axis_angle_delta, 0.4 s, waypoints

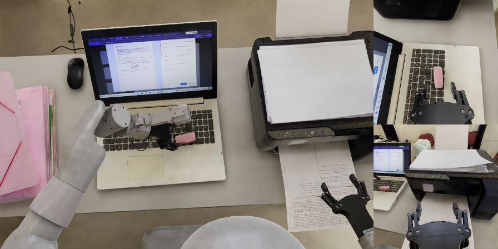R 246 -325 191, 92 25 -30, 25 -97 -3, 71. L 420 85 84, 9 -58 -81, -99 -16 0, 52. Camera 103 60 1147, 31 -1 -95, -3 -100 0

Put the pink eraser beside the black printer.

left position: 0.1 -1.1 -0.2; rotation: 0.16 0.08 -0.98 1.6; gripper: 5.2
